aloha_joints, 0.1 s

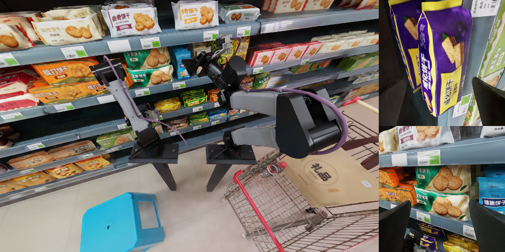R joints 21 55 21 60 -23 22, 272 13 204, 63 67 39, 77 -61 -19, 77. L joints 38 128 24 60 26 102, 312 369 -193, 79 6 -62, -59 -23 -77, 86. Camera -259 8 441, 61 2 -79, 1 -100 -1
[0.669, 2.231, 0.420, 1.050, 0.456, 1.785, 0.99, 0.373, 0.964, 0.361, 1.043, -0.406, 0.387, 0.88]

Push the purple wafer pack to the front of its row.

[0.672, 2.226, 0.442, 1.035, 0.468, 1.790, 1.00, 0.373, 0.964, 0.361, 1.043, -0.406, 0.387, 0.88]
